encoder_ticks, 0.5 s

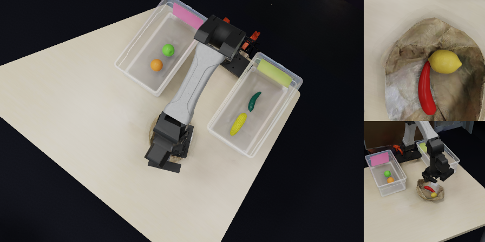R joints 7 110 83 -62 0 -17, 316 30 102, 2 1 -100, 41 -91 0, 57. Camera 421 134 1092, -13 -10 -99, -61 79 0
2132,3294,2991,1340,2043,1859,57

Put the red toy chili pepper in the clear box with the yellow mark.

2118,3340,2954,1424,1993,1755,32
